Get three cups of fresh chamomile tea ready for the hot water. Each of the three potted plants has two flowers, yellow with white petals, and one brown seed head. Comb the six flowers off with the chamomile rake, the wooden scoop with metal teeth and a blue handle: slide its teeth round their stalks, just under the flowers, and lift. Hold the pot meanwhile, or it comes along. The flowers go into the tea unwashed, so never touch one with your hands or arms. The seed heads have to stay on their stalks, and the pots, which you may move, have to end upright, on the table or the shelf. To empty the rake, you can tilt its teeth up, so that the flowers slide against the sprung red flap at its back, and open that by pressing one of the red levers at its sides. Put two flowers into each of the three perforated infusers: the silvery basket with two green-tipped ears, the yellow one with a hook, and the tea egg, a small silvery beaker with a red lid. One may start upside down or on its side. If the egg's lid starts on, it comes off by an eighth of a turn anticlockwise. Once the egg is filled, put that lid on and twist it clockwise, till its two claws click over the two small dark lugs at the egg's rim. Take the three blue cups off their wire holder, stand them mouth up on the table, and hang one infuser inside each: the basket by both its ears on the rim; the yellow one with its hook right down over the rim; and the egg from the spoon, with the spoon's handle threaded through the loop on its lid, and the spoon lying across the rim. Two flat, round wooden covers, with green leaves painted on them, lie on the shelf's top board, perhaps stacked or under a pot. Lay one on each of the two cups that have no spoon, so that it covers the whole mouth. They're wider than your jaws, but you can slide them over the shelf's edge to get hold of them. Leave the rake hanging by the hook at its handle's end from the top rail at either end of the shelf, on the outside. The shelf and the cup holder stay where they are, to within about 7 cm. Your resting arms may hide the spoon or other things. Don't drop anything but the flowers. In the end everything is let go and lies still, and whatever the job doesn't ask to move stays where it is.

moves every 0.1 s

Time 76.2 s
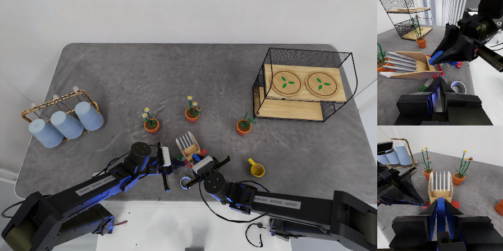C566 R505698305452546575584500554014 L497703299586547518521499402000

L497505505
L499503502
L499502501
L499502500
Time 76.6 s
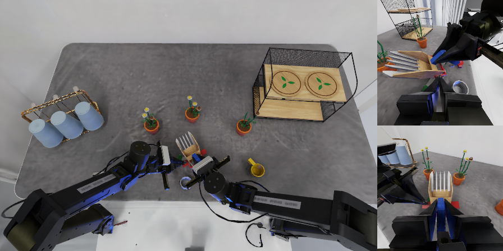C566 R505698305452546575584500554014 L497704300586547518520500402000

L499502500
L499502500
L499502500
L499502500
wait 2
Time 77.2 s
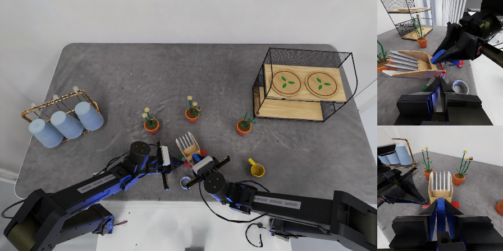C566 R505698305452546575584500554014 L497704300586547518521500402000

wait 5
L503495492
L505490485
L495492475
L483499471
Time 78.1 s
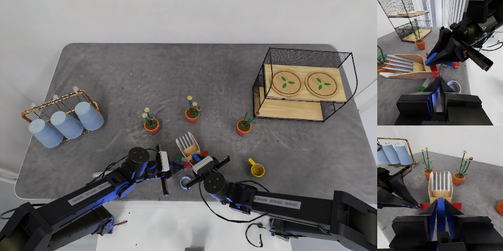C566 R505698305452546575584500554014 L496701294586546519521502402000

L485502479
R502486499498501498490 L481501498499498499540
R504473498496501497490 L473499512500496496540
R506466497495501497490 L469498515501496495540
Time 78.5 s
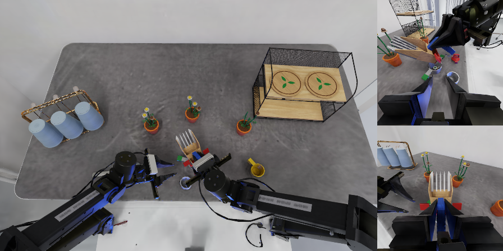C566 R506691305453548574585500553014 L486702295586545524527501404037

R510477495492500494490 L473496517502498494540
R512486493490500492490 L475495520502498494540
R513490491488500491490 L475495522503497494527
R510494494491500494490 L485494514503499495511
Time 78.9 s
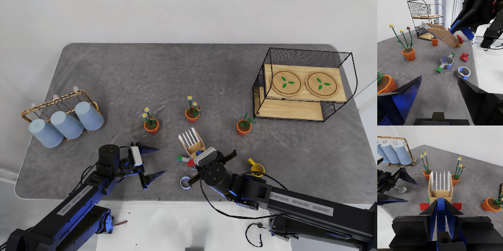C566 R509683303457559569585499553014 L476702303586540531534500406084

R510495494491500495490 L486493515504499495500
R511494494490501494490 L481492520504498494500
R512490493489501493490 L475492526504497494500
R509495494492501495490 L485492515504499496500
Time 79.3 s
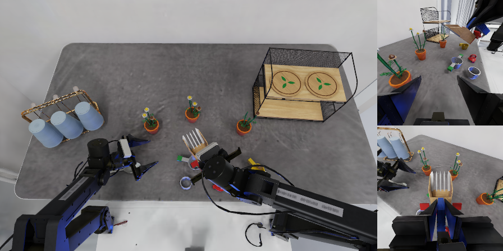C566 R512680302462568563585499552014 L468701311586535537540500408085

R510497493491500495490 L486494515504499496500
R511494493490500494490 L481495520503498494500
R512489493489501493490 L475495526503496494500
R509495494492501495490 L485494516503498496500
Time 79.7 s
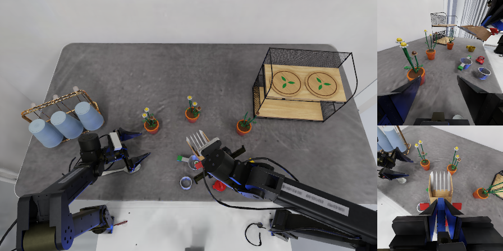C566 R515677300467577555585500552014 L460701319585530543545499411085

R511496494491501495490 L487497517504498495500
R512493493490500494490 L484502523504497494500
R512490493489500494490 L481503528504496494500
R510495493492500495490 L488498519504498496500
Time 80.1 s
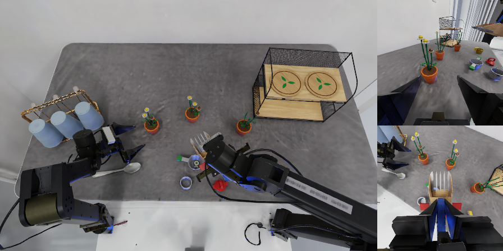C566 R518674298472584547586500551014 L453703328584524549550500413085

R509496493493500495490 L496502514502499497500
R508495494493501495490 L501507512501500497500
R508495495494501496490 L501510512501499497500
R508497495495501497490 L501507511502499498500
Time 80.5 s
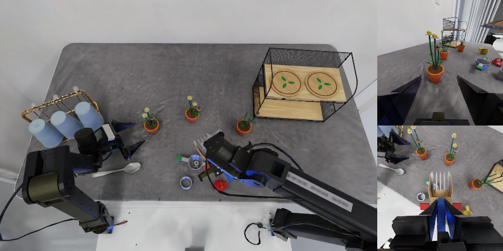C566 R521672297476588541586499551014 L452706333584521551552499414085

R506498496495500497490 L501505509
R505498497496500498490 L501504507501499498500
R504498496496500498490 L501504506
R504497496497500498490 L501504506
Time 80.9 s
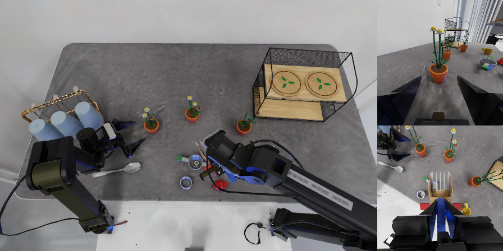C566 R522671296478590538586500551014 L452709336583519552553500415085

R504497497497500498490 L501504505
R505498497497500498490 L501504504500500498500
R504499497497500498490 L501502503
R503500497
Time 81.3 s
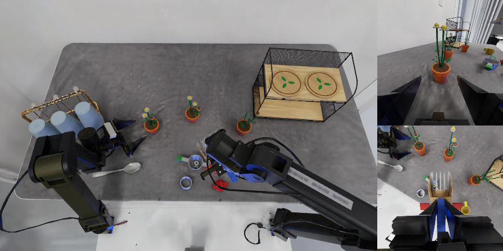C566 R522670296479591536586500550014 L452710337583518553554500416085

R502500498
R502500498 L502500499
R502500498 L502500499
R502500499
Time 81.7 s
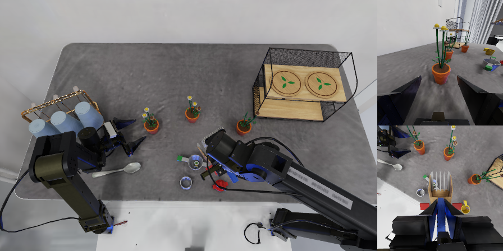C566 R523671296480592535586500550014 L452710337583517553553499416085

hold
hold
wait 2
L510503505
L517505509
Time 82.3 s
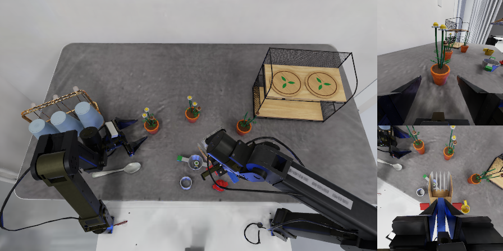C566 R523670296480592535586500550014 L455711338584517551552499415085

L515504510
L511502510
L510503509
L509503508
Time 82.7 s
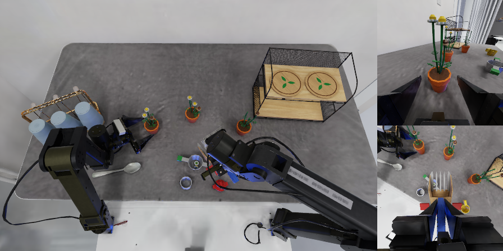C566 R523670296480592535586500550014 L460712341584517551552499415085

L507502507
L504501506
L504502505
L504502505
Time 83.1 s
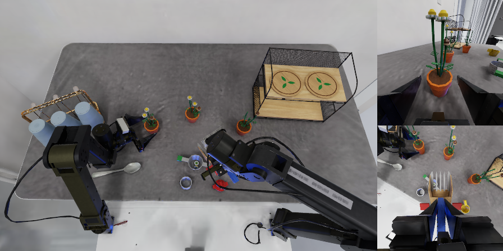C566 R523670296480592534586500550014 L463712342584517551552499415085

L505502505
L504502505
L502502504
L500501503
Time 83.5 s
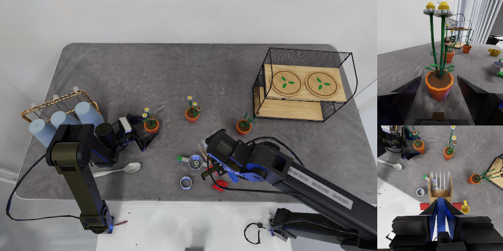C566 R523670296480592534586500550014 L464713343584517551552499415085

hold
hold
hold
hold
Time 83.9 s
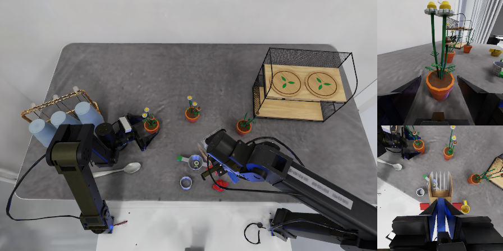C566 R523670296480592534586500550014 L464713344584517552553499415085

hold
hold
L500499500500499501460
L500500500500499501460
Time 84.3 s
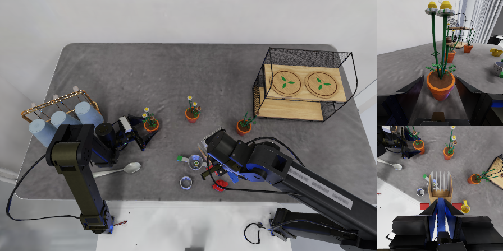C566 R523670296480592534586500550014 L464713344583518553554499416066

L500500499500500500460
L500500500500500500460
L500500499500500500460
L500500499500500500460
